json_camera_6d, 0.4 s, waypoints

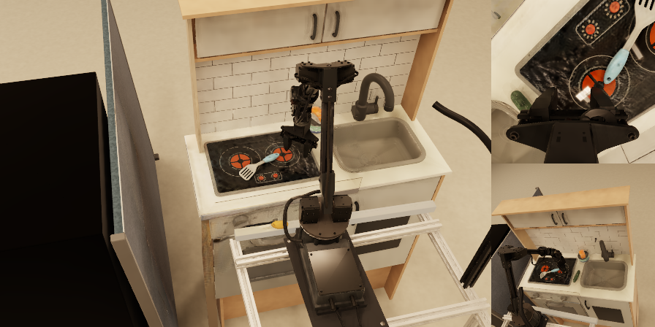R 134 -40 1324, 0 68 74, -88 -35 32, 45. Camera 980, 0 -69 -73
{"arm": {"position": [0.134, -0.040, 1.324], "rotation": [-0.475, 0.649, -0.595, -0.880, -0.348, 0.323], "gripper": 0.045}}

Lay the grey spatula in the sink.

{"arm": {"position": [0.063, -0.040, 1.318], "rotation": [-0.742, 0.494, -0.453, -0.670, -0.548, 0.501], "gripper": 0.046}}
